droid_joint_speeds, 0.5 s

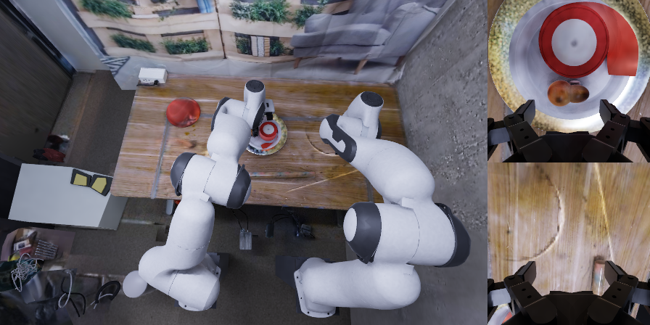R joints 3 8 -10 -126 2 134 30, 540 -322 187, -1 0 -100, -100 -10 1, 85. L joints -23 43 6 -91 -6 134 21, 667 37 74, 1 -1 -100, -99 -17 -1, 80. Camera 76 54 1163, 35 2 -94, 4 -100 -1

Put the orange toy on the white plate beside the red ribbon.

[0.00, 0.00, 0.00, 0.00, 0.00, 0.00, 0.00, 0.00, -0.04, -0.44, 0.03, -0.36, 0.05, -0.08, -0.02, 0.00]
